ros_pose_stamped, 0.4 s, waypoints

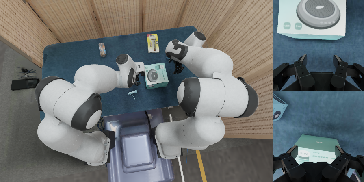R 471 -327 144, -3 22 -98, -98 -22 -1, 85. L 418 -73 98, 3 -27 -96, -99 -10 0, 62. Camera 20 -35 1074, 30 -2 -95, -8 -100 -1
right_pose: {position: {x: 0.4707, y: -0.3265, z: 0.1442}, orientation: {x: -0.776, y: 0.621, z: 0.081, w: 0.074}}
right_gripper: {position: 0.0849}
left_pose: {position: {x: 0.4175, y: -0.0732, z: 0.0978}, orientation: {x: 0.736, y: -0.664, z: 0.099, w: 0.091}}
left_gripper: {position: 0.0617}

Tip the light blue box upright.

right_pose: {position: {x: 0.5799, y: -0.3593, z: 0.1485}, orientation: {x: -0.908, y: 0.415, z: 0.040, w: 0.035}}
left_pose: {position: {x: 0.3435, y: -0.0256, z: 0.1005}, orientation: {x: 0.758, y: -0.637, z: 0.108, w: 0.090}}
left_gripper: {position: 0.0432}
